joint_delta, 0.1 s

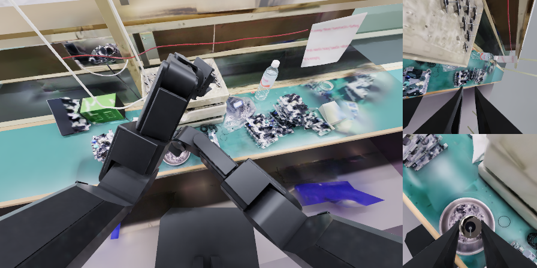R joints -19 -10 40 -64 -4 17 55, 506 146 59, 27 42 -87, 84 -55 0, 39. L joints 33 1 -28 99 62 75 -54, 614 -6 294, 50 -55 -67, 41 -54 74, 21. Torso joints 12. Base. Camera 219 24 647, 50 1 -87, 0 -100 -1

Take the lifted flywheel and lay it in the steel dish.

R493493519530489478485489 L540538497399475509548501 B500500500
